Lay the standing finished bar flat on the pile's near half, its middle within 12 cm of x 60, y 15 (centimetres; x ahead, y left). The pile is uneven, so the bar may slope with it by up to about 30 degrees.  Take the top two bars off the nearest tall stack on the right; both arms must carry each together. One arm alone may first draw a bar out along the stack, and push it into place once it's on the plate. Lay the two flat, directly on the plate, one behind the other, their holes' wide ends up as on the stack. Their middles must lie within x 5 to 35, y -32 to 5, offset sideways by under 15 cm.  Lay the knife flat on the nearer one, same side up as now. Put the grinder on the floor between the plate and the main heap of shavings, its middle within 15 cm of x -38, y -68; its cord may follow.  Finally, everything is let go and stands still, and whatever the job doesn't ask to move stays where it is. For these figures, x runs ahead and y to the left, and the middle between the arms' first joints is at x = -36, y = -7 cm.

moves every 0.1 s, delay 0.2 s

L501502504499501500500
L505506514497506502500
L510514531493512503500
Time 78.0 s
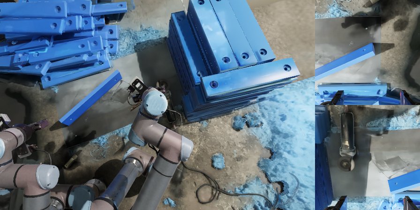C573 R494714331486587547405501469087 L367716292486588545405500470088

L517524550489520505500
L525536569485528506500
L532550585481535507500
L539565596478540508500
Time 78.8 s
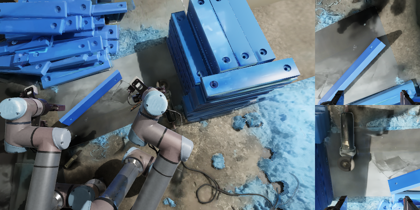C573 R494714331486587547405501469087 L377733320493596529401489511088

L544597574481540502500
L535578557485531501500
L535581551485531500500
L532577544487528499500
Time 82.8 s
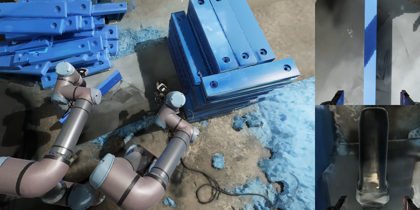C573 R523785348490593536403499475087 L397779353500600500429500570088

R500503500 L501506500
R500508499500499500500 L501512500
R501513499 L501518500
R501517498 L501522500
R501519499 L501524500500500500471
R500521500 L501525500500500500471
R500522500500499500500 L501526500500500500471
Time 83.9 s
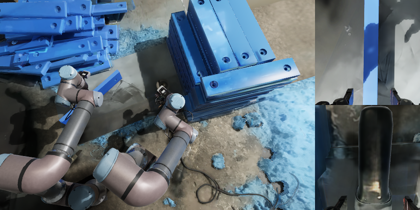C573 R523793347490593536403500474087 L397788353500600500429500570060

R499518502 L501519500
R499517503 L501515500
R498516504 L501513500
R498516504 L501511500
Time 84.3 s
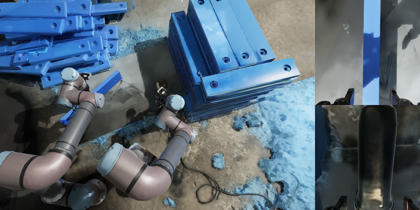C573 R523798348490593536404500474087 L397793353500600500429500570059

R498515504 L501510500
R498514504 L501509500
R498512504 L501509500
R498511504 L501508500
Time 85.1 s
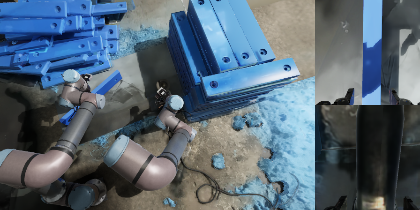C573 R523804350490593536404500474087 L397797353500600500429500570059

R498506502 L501504500
R499506502 L501503500
R499505502 L501503500
R499505502 L501502500
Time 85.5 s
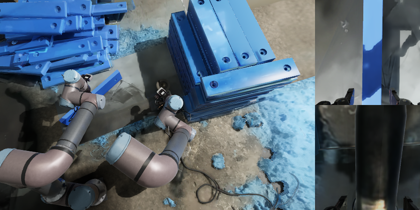C573 R523806350490593536404500474087 L397797353500600500429500570059

R499505502
R498504501
R498504501
R498504501
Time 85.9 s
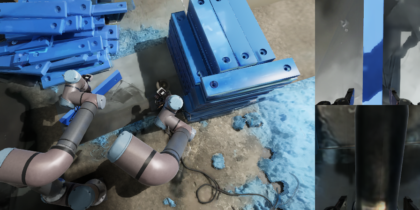C573 R523807351490593536404500474087 L398798353500600500429500570059

R498505501
R499505502
R499505502
R499504502
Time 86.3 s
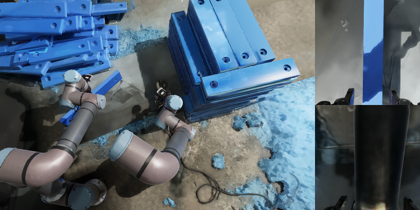C573 R522808351490593536404500474087 L398798353500600500429500570059

R499504502
R499503501
R499502501
R499502501
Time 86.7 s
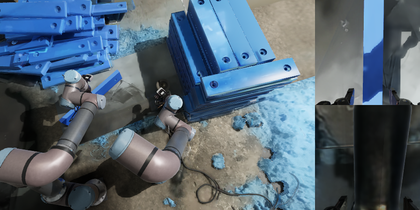C573 R522809351490593536404500474087 L398798353500600500429500570059

R499501501500499500460 L500499500500500500460
R499501500500499500460 L500499500500500500460
R499500500500499500460 L500499500500500500460
hold
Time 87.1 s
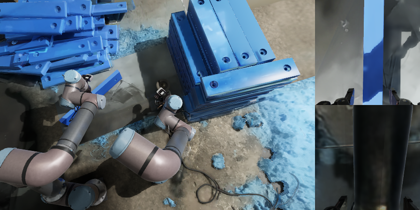C573 R522809351490593536404500473087 L398798353500600500429500570059

R500500500501500500460 L500499501500500500460
R500500500500500500460 L500499501500500500469
R500500500500500500460 L500499501500500500474
R500500500500500500460 L500499501500500500474
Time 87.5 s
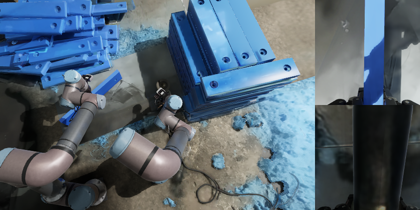C573 R522809351490593536404500473065 L398798353500600500429500570026

L500500501500500500474
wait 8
R500488500 L500488500
R500476500 L500475500
R503458491500496500490 L495454503504502501490
R508442483501492499490 L490435507507503503490
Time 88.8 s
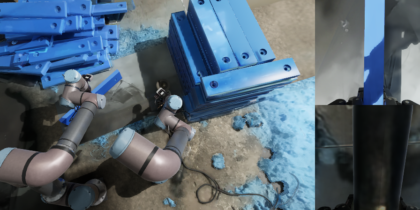C573 R522809351489593536404499473066 L398798353500600499429500570026

R510450478501490499490 L488441508509504504490
R510462475501490499490 L487452509509504504490
R509476475501490499490 L487465508509504504490
R509485476501490500490 L487475508509504504490
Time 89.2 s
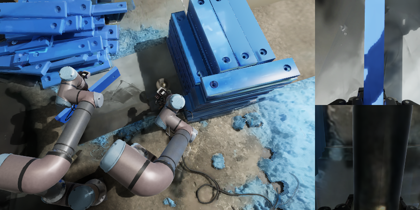C573 R523799348487593535405499468066 L396786354498600504430496572026

R509491477501490500490 L488479509509504504490
R508494477501490500490 L488483508509504504490
R508495478501491500490 L488484507508504504490
R508496478501491499490 L488485507508504504490
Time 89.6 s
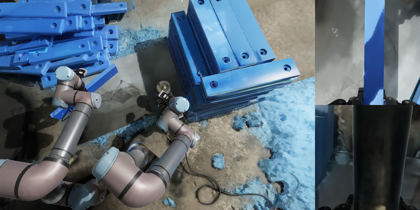C573 R525794342484593534408499460066 L393779356495599511433489573026

R508496478501491499490 L488486507508504504490
R508497477500491499490 L488486507509504504490
R509497477500491500490 L488486508509504504490
R509497477500490500490 L488486508509503504490
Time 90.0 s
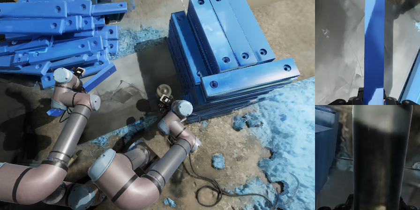C573 R527794336482593533412500453066 L390776358492598518436482575026

R509497477500490500490 L488486508509503503490
R508497477501491500490 L488487507508503503490
R508497477501491500490 L488487507508504503490
R508497477501491500490 L488487507508504504490
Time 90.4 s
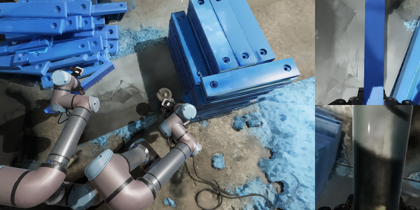C573 R528793330479593531416499446066 L387773360490596525439474575026

R508497477501491499490 L488486507508504504490
R508497477500490499490 L488486507509504504490
R508497477500490499490 L488486508509503504490
R509497477500490499490 L488486508509503504490
